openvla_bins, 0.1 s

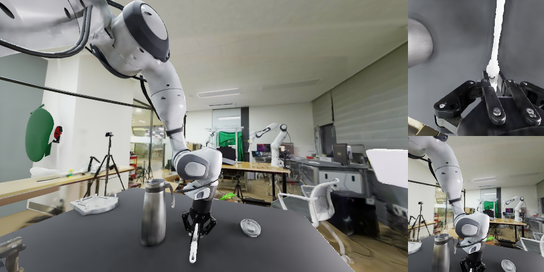R -34 387 449, -21 97 -8, 98 21 0, 21. Camera 382, 1 -100 8

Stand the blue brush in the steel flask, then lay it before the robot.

127 128 128 128 127 128 148
